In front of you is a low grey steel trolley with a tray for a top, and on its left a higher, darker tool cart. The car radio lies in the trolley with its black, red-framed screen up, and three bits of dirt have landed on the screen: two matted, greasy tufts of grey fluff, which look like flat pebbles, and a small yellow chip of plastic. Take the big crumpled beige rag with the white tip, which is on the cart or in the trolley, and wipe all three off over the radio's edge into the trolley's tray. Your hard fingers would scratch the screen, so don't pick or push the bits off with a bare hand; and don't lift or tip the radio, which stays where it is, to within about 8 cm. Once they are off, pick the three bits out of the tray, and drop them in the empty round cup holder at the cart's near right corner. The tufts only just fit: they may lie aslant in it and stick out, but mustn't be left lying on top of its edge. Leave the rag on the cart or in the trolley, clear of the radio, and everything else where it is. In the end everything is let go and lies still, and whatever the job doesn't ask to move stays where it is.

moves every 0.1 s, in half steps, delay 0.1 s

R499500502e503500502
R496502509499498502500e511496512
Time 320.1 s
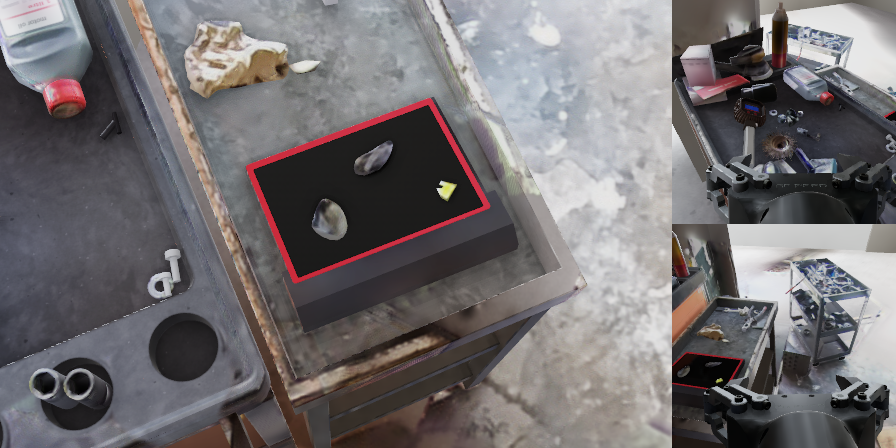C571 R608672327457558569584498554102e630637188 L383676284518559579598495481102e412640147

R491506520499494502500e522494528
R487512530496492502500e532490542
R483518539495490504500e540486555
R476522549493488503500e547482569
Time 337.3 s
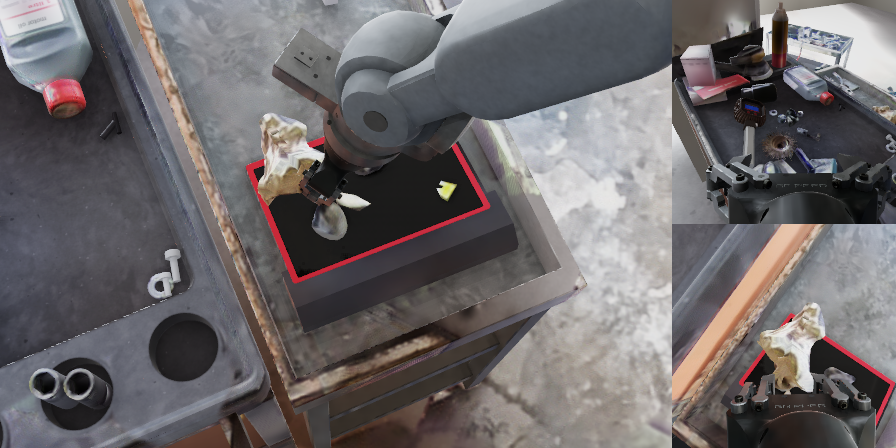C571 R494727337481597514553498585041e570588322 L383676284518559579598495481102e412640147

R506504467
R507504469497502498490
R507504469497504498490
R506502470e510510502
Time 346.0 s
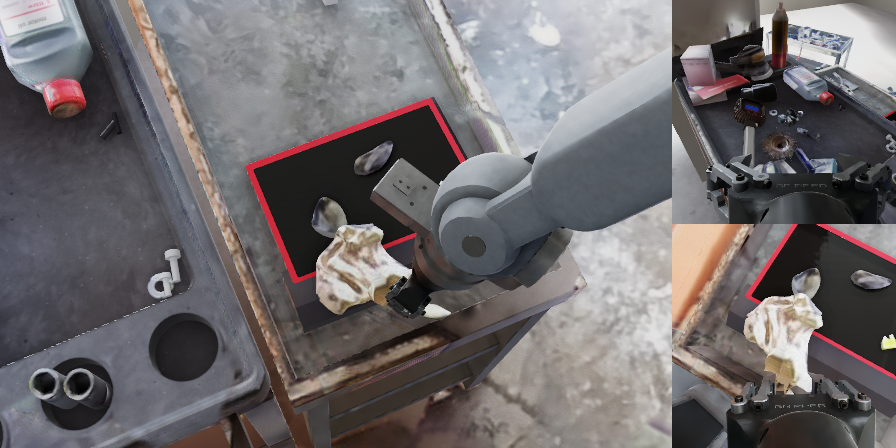C571 R516748314486599507560503580037e586606324 L383676284518559579598495481102e412640147

R485496519
R486496510502502504465
R487496508502502504466
R487496508501500503466
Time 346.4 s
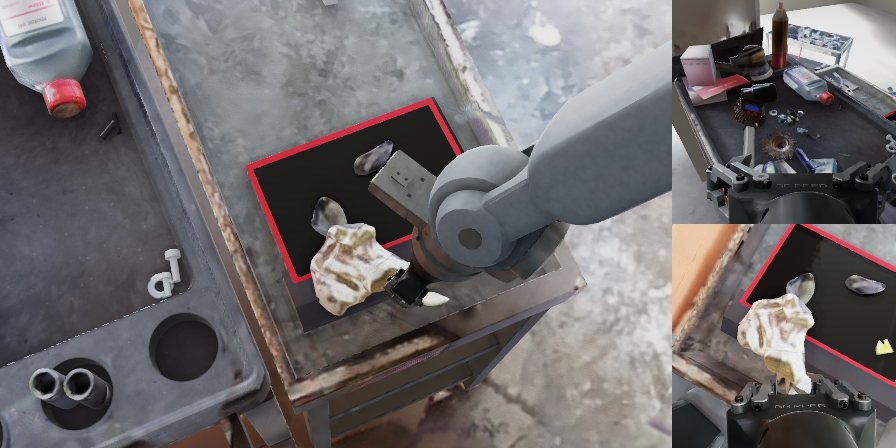C571 R516748316486599508561502579035e586606324 L383676284518559579598495481102e412640147

R488496506
R488496506
R488496506
R488496506
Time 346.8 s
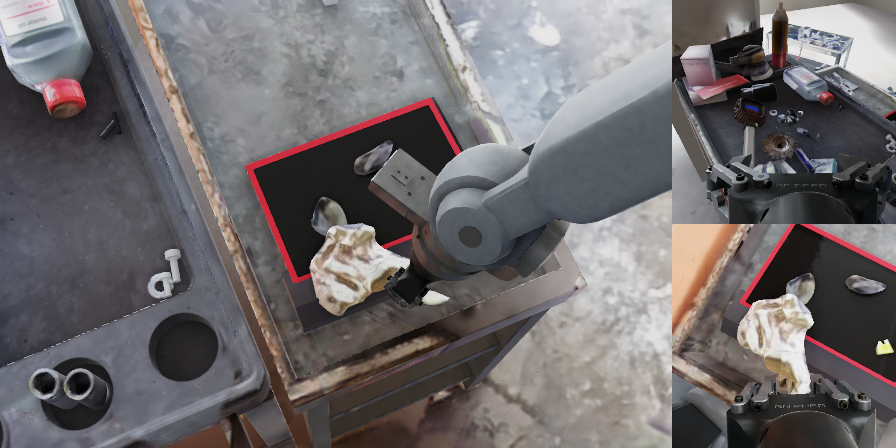C571 R516748316486599507561503579035e586606324 L383676284518559579598495481102e412640147

R488496506
R488496506
R488496506
R488496506
R488496506
R488496506
R491486499503502502490
R494478491502506501490
R495476487
R496476485497506501490
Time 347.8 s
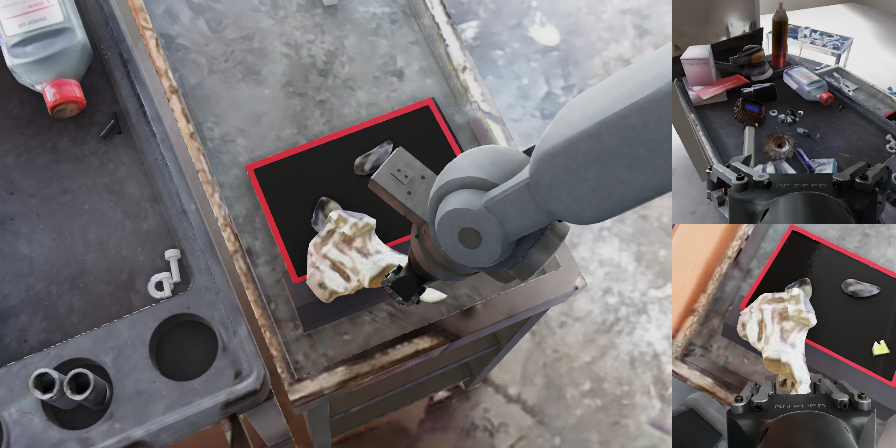C571 R515745316486599509563502577035e586605324 L383676284518559579598495481102e412640147

R494472488498510499490
R490468490498512499490
R489468488498512499490
R491468489498510499490
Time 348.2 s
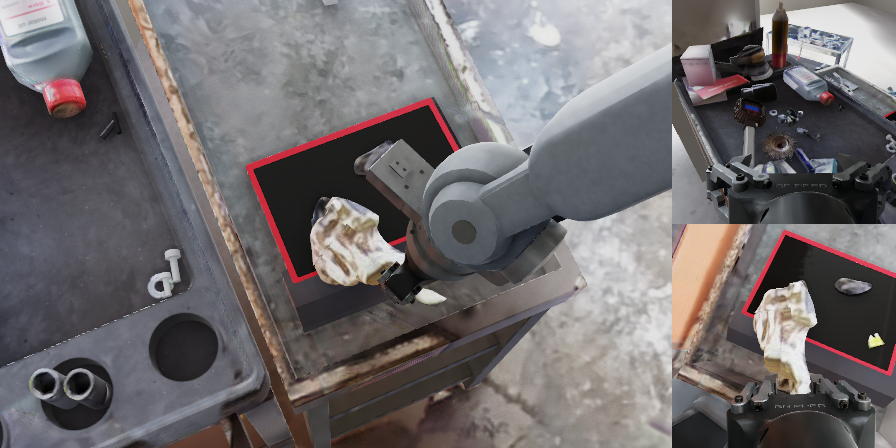C571 R514740315488599510570502571035e587602323 L383676284518559579598495481102e412640147

R488470486498512499490
R484472489497514498490
R481474485497514498490
R481472489498514499490
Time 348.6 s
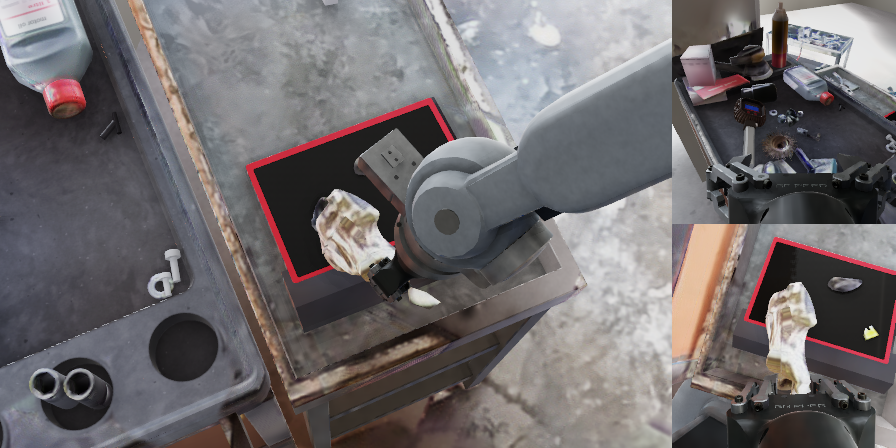C571 R512734314490599510578501563035e586600323 L383676284518559579598495481102e412640147

R486482488498508499490
R485486487498512499490
R480486484498520496490e494522508
R477486484497518498490e499532509
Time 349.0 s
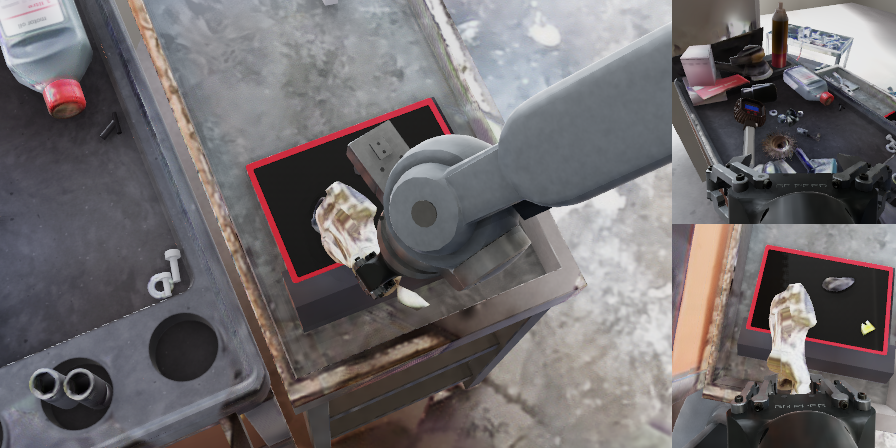C571 R510731313494599511585499553035e584600323 L383676284518559579598495481102e412640147

R480492484496514499490
R487496491497514498490
R488496489497514498490e505540506
R487496491498514499490e515554506
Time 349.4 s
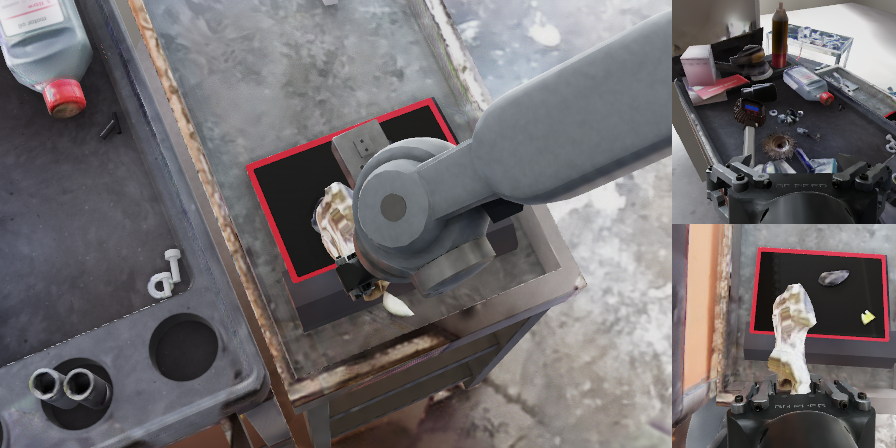C571 R507730312497599510590498544035e584605324 L383676284518559579598495481102e412640147

R489498488497512501490
R492500490
R499500494e507514500
R499500494e507512500
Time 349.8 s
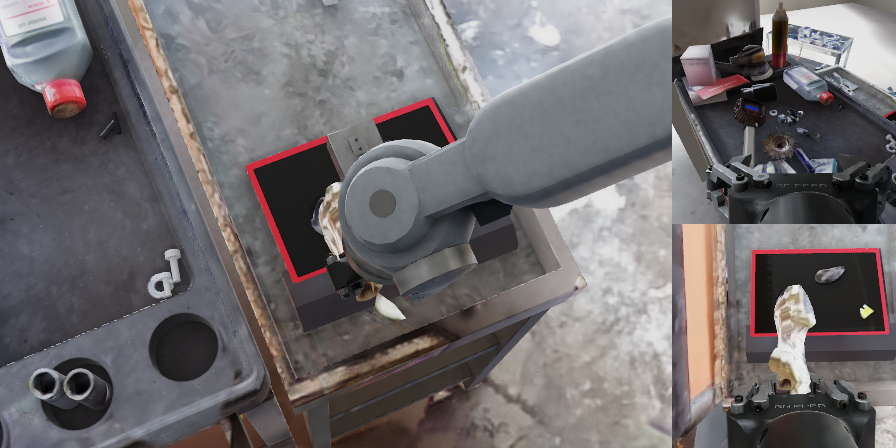C571 R506730311497599510592499538035e585610325 L383676284518559579598495481102e412640147

R497498493
R497498493
R499498494
R501500496
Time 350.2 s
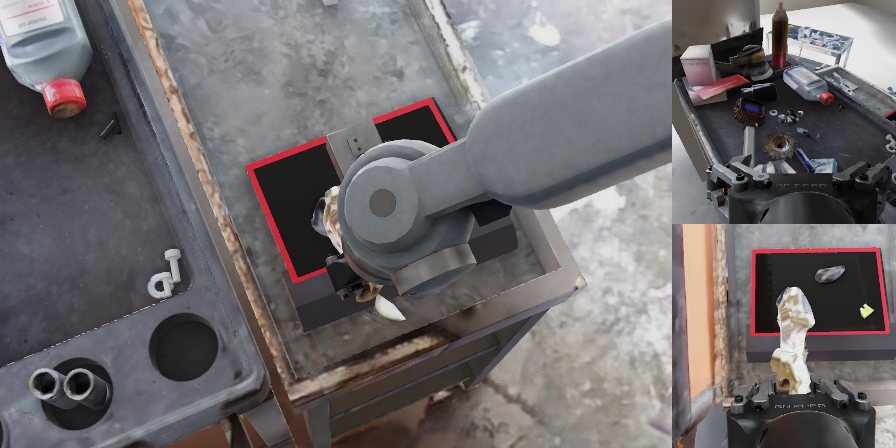C571 R506730311497599510592499539035e586611325 L383676284518559579598495481102e412640147

hold
hold
hold
hold
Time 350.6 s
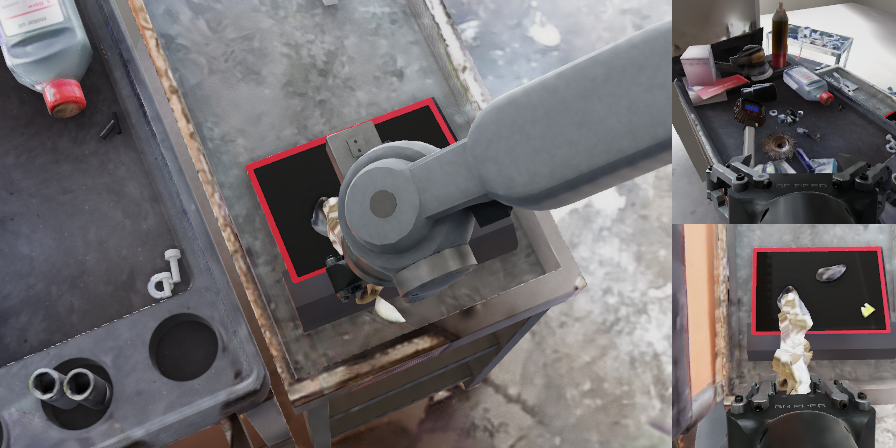C571 R506730310497600509592499539035e586612325 L383676284518559579598495481102e412640147

hold
R509508501495500497490
R517516500491498496490
R521520505491500496490e525534495
R525520505492502494490e531540494
R523518506492502497490
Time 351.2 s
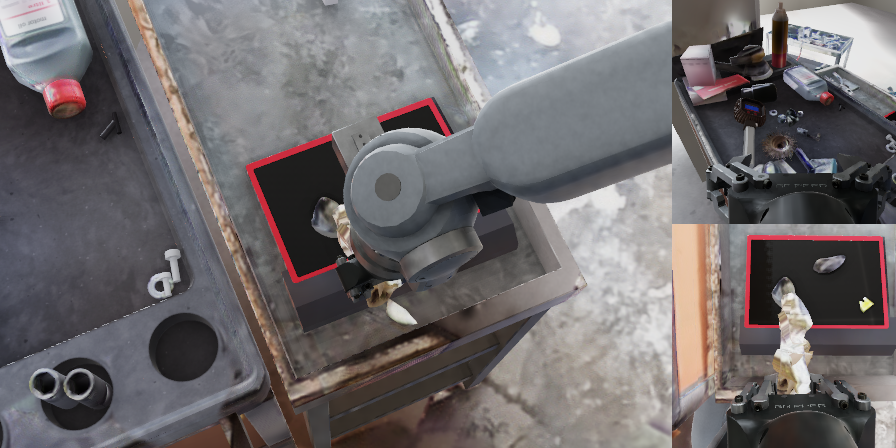C571 R509732310500600504591499540035e589614324 L383676284518559579598495481102e412640147

R523518506492502497490
R523518506494502498490
R523518506495502497490
R521516508
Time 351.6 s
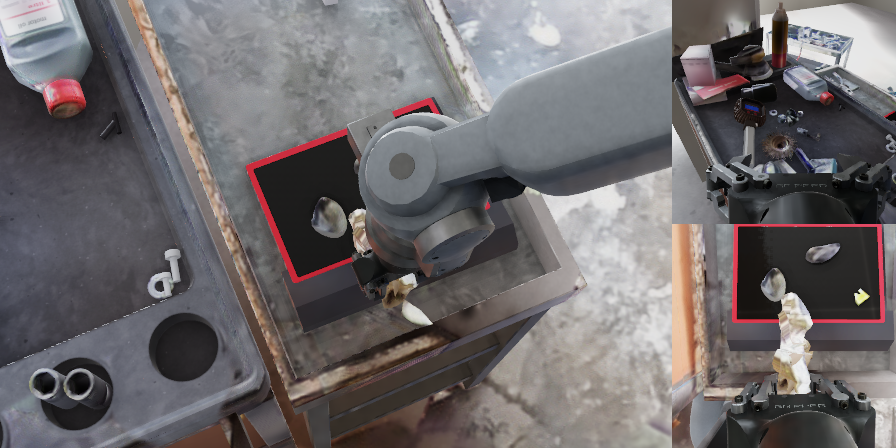C571 R514736311502600499592499540035e593618323 L383676284518559579598495481102e412640147

R519516508497502498490e516516494
R518516505e516516494
R514512507496502499490
R511510505
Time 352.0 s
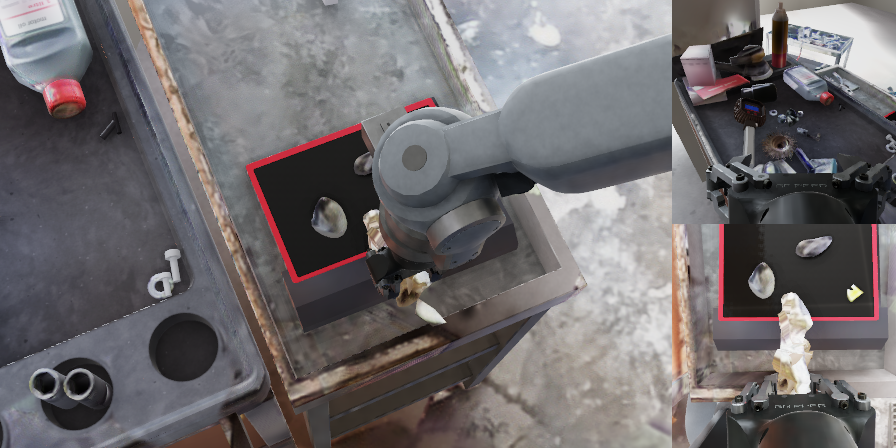C571 R517738312503600496592499540035e595620322 L383676284518559579598495481102e412640147

R513510506
R512512504
R512512504
R512512504
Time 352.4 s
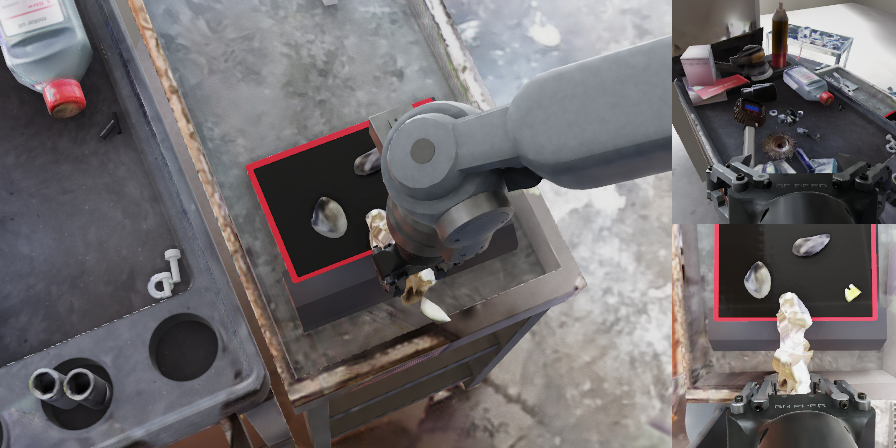C571 R518739312502600496592500540035e597620322 L383676284518559579598495481102e412640147

R515512503
R515514503
R515514503
R513514502
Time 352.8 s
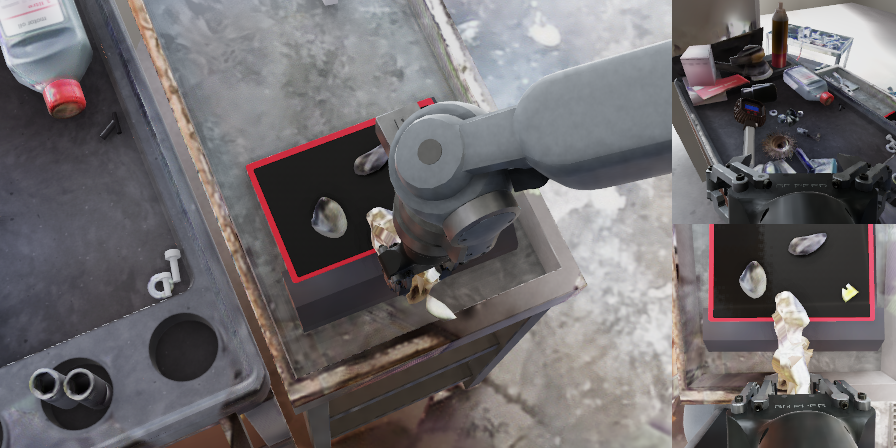C571 R520741313502600496592500540034e598621321 L383676284518559579598495481102e412640147

R510512502
R510512502e493494503
R510512502e493492503
R511512505
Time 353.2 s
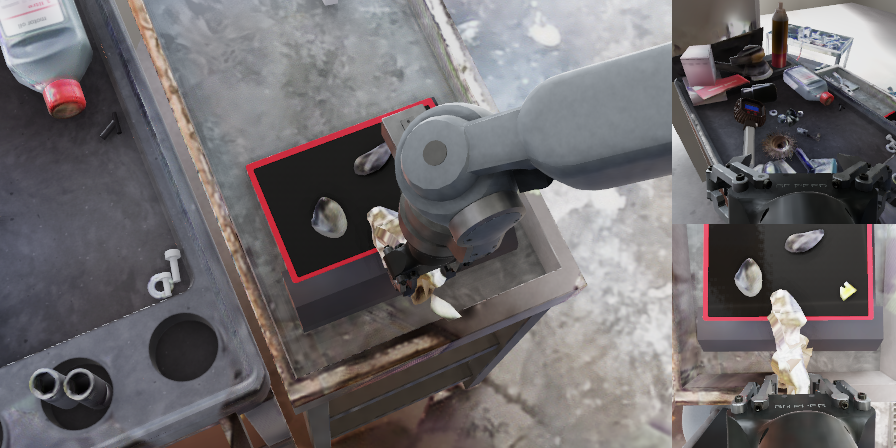C571 R521742313502600495592500540034e598620321 L383676284518559579598495481102e412640147

R511512505
R509512504
R506508499
R503506499
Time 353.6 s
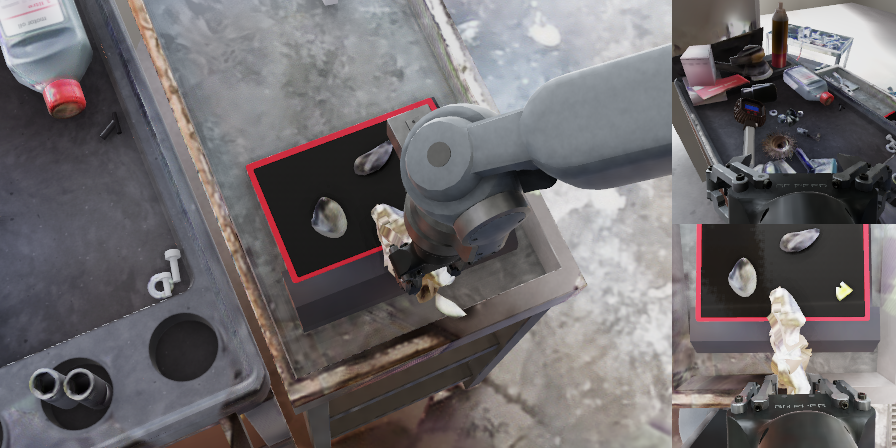C571 R523743314503600496592499540034e598620321 L383676284518559579598495481102e412640147

R503504499
R502504501
hold
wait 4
R499488502500492500490
